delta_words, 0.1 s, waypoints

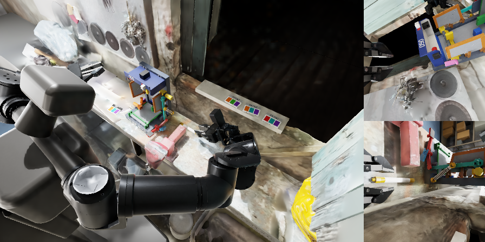R 86 776 581, -67 50 55, 64 0 77, 29. L -348 495 705, 94 -17 31, -35 -34 88, 18. Camera 824, 0 77 64, 100 0 0

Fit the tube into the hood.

R left 4 down 4 away 4 tipaway 0 close 1 L right 0 tipaway 0 open 1
